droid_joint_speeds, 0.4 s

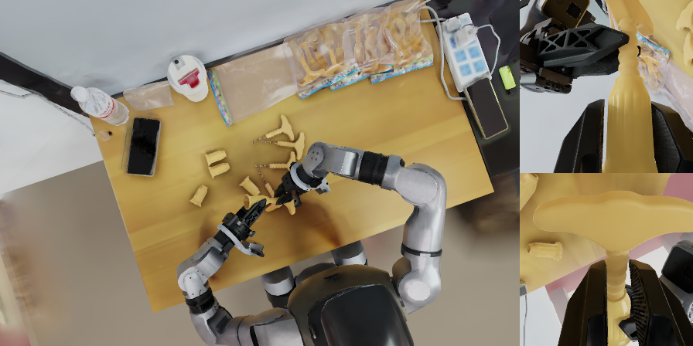R joints -110 -41 102 8 -81 -34 -46, 233 46 152, -31 65 -69, -89 5 45, 12. L joints -7 45 18 -17 57 -68 -11, 238 87 165, 46 -86 -22, 26 37 -89, 25. Camera 271 85 978, 4 -2 -100, -33 -94 1

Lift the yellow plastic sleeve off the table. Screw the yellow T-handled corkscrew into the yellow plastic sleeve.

[0.20, 0.34, -0.01, 0.71, -0.27, -0.02, -0.83, 1.00, -0.08, -0.18, 0.12, 0.01, 1.04, -0.16, 1.13, 1.00]
